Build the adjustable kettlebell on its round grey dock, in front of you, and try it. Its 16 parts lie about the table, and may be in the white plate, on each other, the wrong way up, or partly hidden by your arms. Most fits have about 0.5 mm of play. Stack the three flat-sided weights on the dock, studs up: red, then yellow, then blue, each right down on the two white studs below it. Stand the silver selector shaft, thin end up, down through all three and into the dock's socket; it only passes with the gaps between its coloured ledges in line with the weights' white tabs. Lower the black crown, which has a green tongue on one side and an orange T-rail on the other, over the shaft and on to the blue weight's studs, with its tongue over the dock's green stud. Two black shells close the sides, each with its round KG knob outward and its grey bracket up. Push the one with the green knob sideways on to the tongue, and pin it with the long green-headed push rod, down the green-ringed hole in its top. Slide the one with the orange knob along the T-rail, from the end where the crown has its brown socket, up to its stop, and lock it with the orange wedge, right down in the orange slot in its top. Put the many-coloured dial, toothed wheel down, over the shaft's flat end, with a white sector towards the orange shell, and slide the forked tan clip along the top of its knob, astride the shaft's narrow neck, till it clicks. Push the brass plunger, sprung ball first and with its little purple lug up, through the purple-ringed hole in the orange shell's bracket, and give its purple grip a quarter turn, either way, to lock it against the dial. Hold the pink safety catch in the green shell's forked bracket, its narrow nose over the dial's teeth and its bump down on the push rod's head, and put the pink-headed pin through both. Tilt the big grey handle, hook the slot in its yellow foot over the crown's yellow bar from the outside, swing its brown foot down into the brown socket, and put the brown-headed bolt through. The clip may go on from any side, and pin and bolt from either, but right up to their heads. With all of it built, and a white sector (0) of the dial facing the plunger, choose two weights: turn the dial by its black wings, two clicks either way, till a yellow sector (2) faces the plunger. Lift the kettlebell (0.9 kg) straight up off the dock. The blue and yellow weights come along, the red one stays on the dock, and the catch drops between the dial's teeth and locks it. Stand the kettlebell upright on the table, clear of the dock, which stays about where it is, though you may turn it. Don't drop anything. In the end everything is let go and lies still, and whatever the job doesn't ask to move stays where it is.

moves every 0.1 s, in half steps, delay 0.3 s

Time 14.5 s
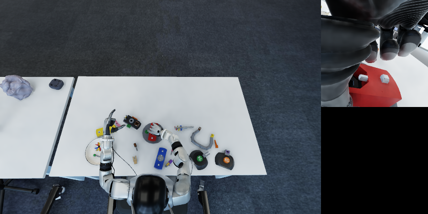C561 R493772349485599506407483533054e533726293 L445711343586498551456446572085e431741267

R515484513506504502500
R522478507
R528464500
R534458496
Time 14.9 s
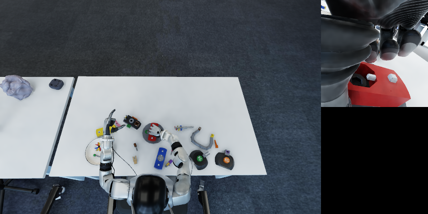C561 R493773347485599503406485531060e533727292 L445711343586498551456446572085e431741267

R526470496
R508482502
R498486508
R498488508
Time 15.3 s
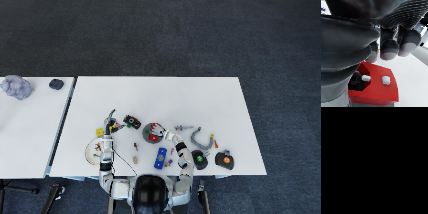C561 R499769346486599504406485531060e540727291 L445711343586498551456446572085e431741267

R503488510502504504500
R503486510502504504500
R500488508
R500492506
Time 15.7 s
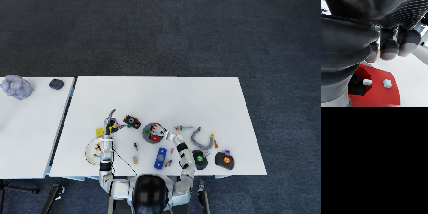C561 R499769346485599503406485531060e541727290 L445711343586498551456446572085e431741267

R502494504
R500496502
hold
hold
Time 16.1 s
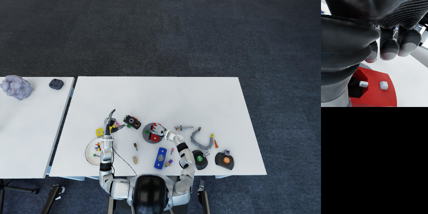C561 R499768346484599504407484532060e541727290 L445711343586498551456446572085e431741267

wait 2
R502480500502500500500
R506460502504502500500
R499464510518504501507
R491482519530506500507
